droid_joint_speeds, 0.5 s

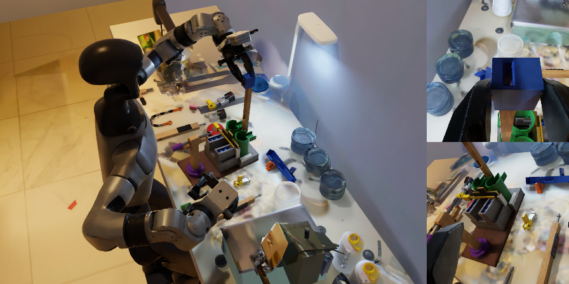R joints 60 -64 -77 -16 92 47 60, 166 -248 241, 66 69 -31, 53 -71 -46, 72. L joints -98 53 -39 23 -45 54 -71, 340 34 297, 18 -85 -50, -98 -20 -1, 29. Camera -43 -771 1028, 22 63 -75, 94 -33 0

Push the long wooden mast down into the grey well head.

[0.00, 0.00, 0.00, 0.00, 0.00, 0.00, 0.00, 0.12, 0.10, 0.01, 0.03, -0.09, -0.03, -0.02, 0.07, 1.00]
